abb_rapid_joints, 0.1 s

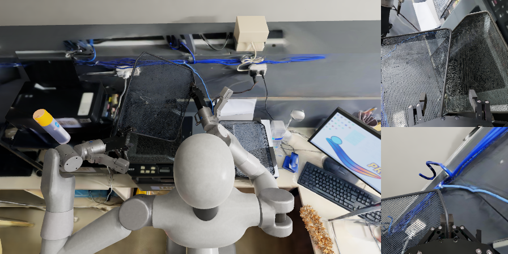R joints 42 8 -44 -117 71 0 -58, 521 45 550, 94 33 13, 31 -61 -73, 4. L joints 64 62 -97 -126 -34 -22 -72, 292 300 487, 60 -60 -53, -48 26 -84, 71. Camera -165 36 1277, 54 2 -84, 1 -100 -2
T_ROB_R: MoveAbsJ [41.7,8.0,-43.9,-116.6,71.0,0.5,-57.9], vmax, fine, tool0;
T_ROB_R: g_MoveTo 3.5;
T_ROB_L: MoveAbsJ [63.6,62.0,-97.1,-125.7,-34.0,-22.5,-71.6], vmax, fine, tool0;
T_ROB_L: g_MoveTo 70.6;

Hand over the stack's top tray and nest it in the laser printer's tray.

T_ROB_R: g_MoveTo 0.0;
T_ROB_L: MoveAbsJ [61.7,68.1,-94.4,-125.4,-29.7,-29.4,-71.7], vmax, fine, tool0;
